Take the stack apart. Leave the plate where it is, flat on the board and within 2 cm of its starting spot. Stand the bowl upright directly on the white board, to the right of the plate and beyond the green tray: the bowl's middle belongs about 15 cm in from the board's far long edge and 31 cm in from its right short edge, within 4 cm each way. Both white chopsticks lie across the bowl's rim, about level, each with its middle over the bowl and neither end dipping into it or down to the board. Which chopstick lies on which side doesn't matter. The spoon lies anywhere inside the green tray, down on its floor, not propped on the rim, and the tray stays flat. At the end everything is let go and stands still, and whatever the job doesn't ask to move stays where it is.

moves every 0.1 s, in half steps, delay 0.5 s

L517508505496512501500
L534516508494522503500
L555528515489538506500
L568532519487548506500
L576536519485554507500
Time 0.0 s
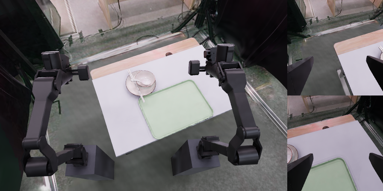C562 R570663378494565576600502507086 L418664369496566575600499506086

L577534521485554509500
L577536521486554511500
L576536519486554511500
L578536519486554513500
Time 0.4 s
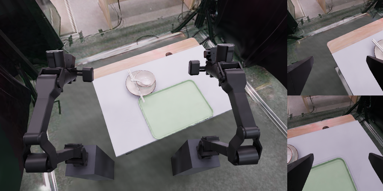C562 R570663378494565576600502507086 L427669371511571570599501483086

L581536520486554513500
L579538521486554513500
L579536521486554513500
L579538521486554515500
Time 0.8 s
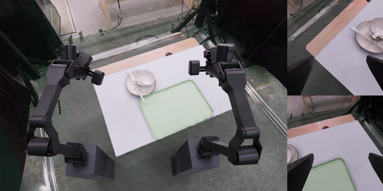C562 R570663378494565576600502507086 L443676375531578554585502448086

L583538520486554515500
L574536520488548512500
L566532517490542512500
L545524512493528509500
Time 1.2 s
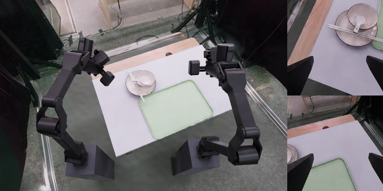C562 R570663378494565576600502507086 L458684379540586532560501420086

L530516507497518505500
L515506504498508502500
L504504501
hold
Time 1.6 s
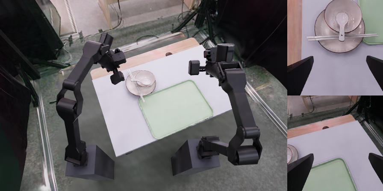C562 R570663378494565576600502507086 L473691383540591510530497404086

hold
hold
hold
L510518500502496500460
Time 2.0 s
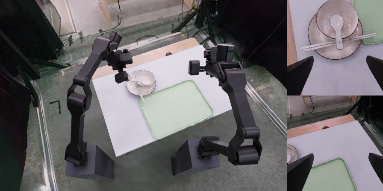C562 R570663378494565576600502507086 L477693383539592505522496402086

L518536501502494500460
L525554502500490500469
L527560503500488500491
L523554506500492498508
L521546504
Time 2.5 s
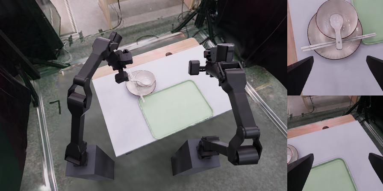C562 R570663378493565576600502507086 L478694383538592506522497403071

L515532504
L511524502500502500500
L506510501
hold
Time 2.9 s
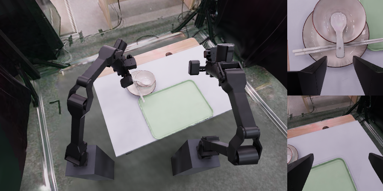C562 R570663378494565576600502507086 L483706384538592508529497404041

hold
hold
L498500500500500500460
L500500500500500500460
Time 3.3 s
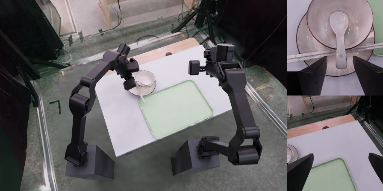C562 R570663378494565576600502507086 L485711384538592508528497404041

L500500500500500500475
L500500500500500500488
L500500500500500500488
L500502498500500502488
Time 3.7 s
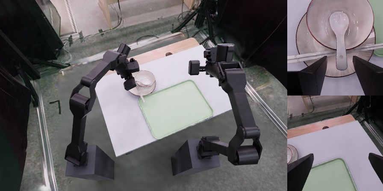C562 R570663378494565576600502507086 L485711384538592508528497404025

hold
hold
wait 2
L498482498500498498490
L493464497502496498490
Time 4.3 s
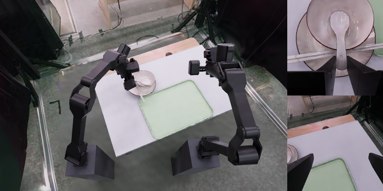C562 R570663378494565576600502507086 L485711384538592508528497404013

L496434490507488493490
L503416481508482488490
L539444446510486486490
L571480417513492483490
L587516404513496481490
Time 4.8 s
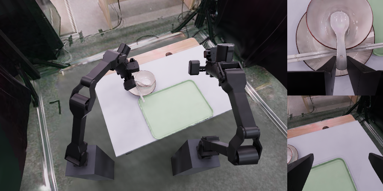C562 R570663378494565576600502507086 L484708384538592508529497404013

L585530408511494480490
L582536411510494478490
L584538412510494478490
L581538415507496481490
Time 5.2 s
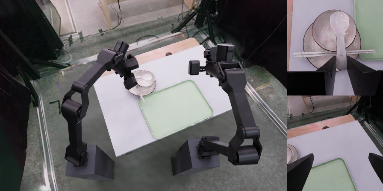C562 R570663378494565576600502507086 L491697374544588519538501407013

L575540420507494481490
L562542434505492483490
L555546444505494483490
L540550461504492485490
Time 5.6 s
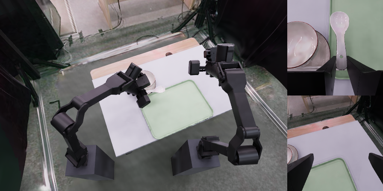C562 R570663378494565576600502507086 L507704355555579527541502409013

L529552471502492487490
L516548485501494494490
L509542494501496496490
L506528499
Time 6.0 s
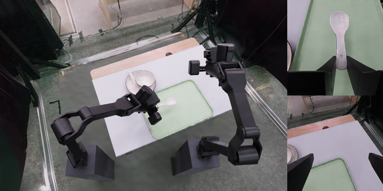C562 R570663378494565576600502507086 L520713341562571533545501411013

L502520500
L502508500
L500504500
hold
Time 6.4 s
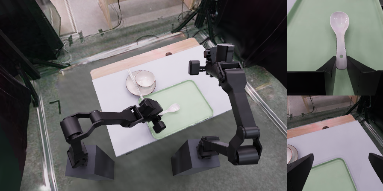C562 R570663378494565576600502507086 L524723337564567536549500413013

hold
hold
hold
hold
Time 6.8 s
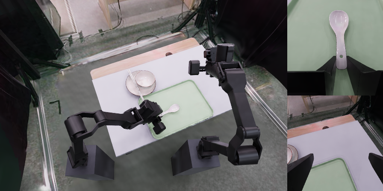C562 R570663378494565576600502507086 L524725337565566537549500413013

L500500500500500500540
L500498500500500500540
L500502500500500500540
L502498500500500500540
L493480497500500500528
L484466493500500500518
R483510505496494501500 L469442485
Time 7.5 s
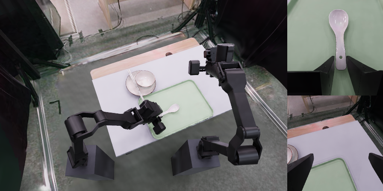C562 R570663378494565576600502507086 L524726337565567536549500413039

R467520510492490501500 L456430481498498500500
R438536519484480501500 L430426482498494502500
R419546522476474502500 L408430486497490505500
R399558528470468501500 L392442488497486505500
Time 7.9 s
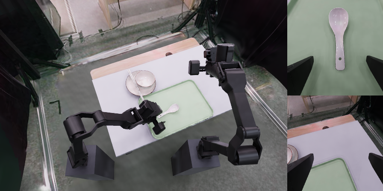C562 R570663378494565576600502507086 L523723336565567536549500413086

R390564531467468500500 L386448489497484505500
R386568532467468498500 L387452491496480503500
R386566532467468496500 L387452491497478505500
R394564531469472495500 L389452491497476505500
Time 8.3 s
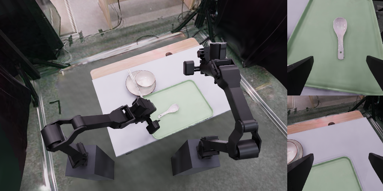C562 R560669381485572567598504519086 L510708333562568538552500415086

R398560530470476493500 L389450493496474503500
R415550525475480494500 L406458494498476500500
R430542520479484496500 L422466493498480502500
R454528514487490496500 L450476494498486502500
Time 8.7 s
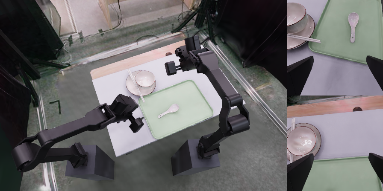C562 R537683387473586544592509538086 L488698331555571544563499422086

R469518509493494497500 L467482496498490500500
R487508504 L486492498
R494502501 L496496501
hold
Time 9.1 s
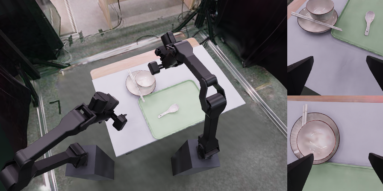C562 R520694392472593523586514549086 L468689330546573551575500434086

hold
hold
hold
hold
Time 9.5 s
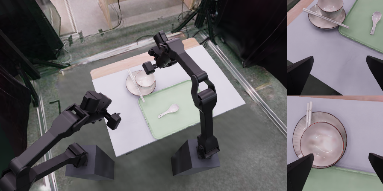C562 R516696393472594520585514551086 L464687330543573553578499437086

hold
R503524504500502500460
R503548508500502500460
R498572513498504500473
R492580514498504500494
R488572512500502500510
R488558512
R490540510
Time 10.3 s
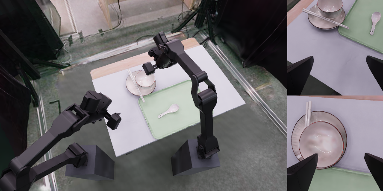C562 R516701393473594520585514551051 L464687330543573553578499437086

R491528508
R497514505
hold
hold
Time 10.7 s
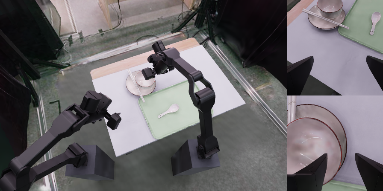C562 R514715396473594520586514549043 L464687330543573553578499437086

hold
hold
hold
hold
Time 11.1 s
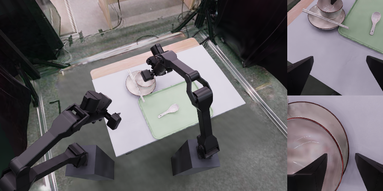C562 R513719397473594520586514549043 L464687330543573553578499437086

hold
R500500498500498500460
R500500500500498500460
R498498500500500500471
R498500500500500500493
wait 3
